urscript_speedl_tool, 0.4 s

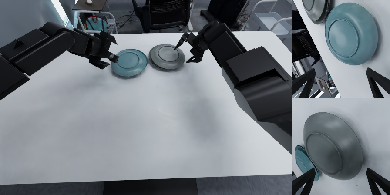R 179 452 511, -50 84 22, 75 55 -38, 90. L -155 397 456, 39 74 54, -42 67 -61, 89. Base. Camera 518, 0 86 50, 100 0 0

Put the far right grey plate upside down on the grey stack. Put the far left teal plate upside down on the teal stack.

speedl(in_tool([0.003, 0.038, -0.163, -0.02, 0.02, -0.02]), a=5) # right
rq_move(26) # right
speedl(in_tool([0.000, 0.000, 0.000, 0.00, 0.00, 0.00]), a=5) # left
rq_move(26) # left
set_base([0.000, 0.000, 0.000])
